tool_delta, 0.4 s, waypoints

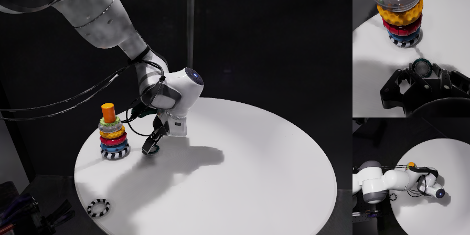R -104 519 715, -45 86 21, 43 0 90, 65. Camera 537, 0 48 88, 100 1 0

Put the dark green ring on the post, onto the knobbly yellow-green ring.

R633496380501500500480
